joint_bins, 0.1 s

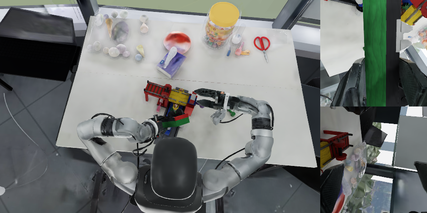R joints -85 -69 63 39 -2 -80 13, 320 -87 260, 22 94 -24, -2 25 97, 85. L joints -91 69 -42 -45 58 -72 -35, 227 29 195, 50 -50 -71, 87 29 40, 36. Camera -41 37 993, 39 2 -92, 9 -100 2

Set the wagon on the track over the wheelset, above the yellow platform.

128 137 141 150 150 115 132 254 128 128 128 128 128 128 128 67
